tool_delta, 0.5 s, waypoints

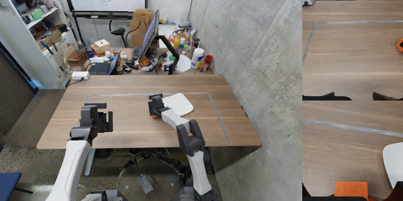R 42 852 622, -16 65 74, 97 -1 23, 50. L -242 666 386, -1 68 73, 100 0 1, 74. Camera 888, 1 76 65, 100 -1 0

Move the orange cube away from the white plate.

R440463372512503491484 L500500500
